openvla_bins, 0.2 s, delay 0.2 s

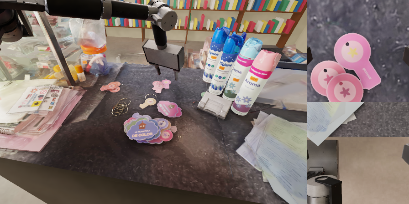R 513 20 50, 5 54 84, 99 10 -12, 82. L 65 -123 669, 20 49 85, 84 35 -41, 82. Base. Head 9 41. Camera 394, 0 -75 -66

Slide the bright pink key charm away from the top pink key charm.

128 128 128 128 128 128 255 128 129 129 129 128 129 199 128 128 128 128 128
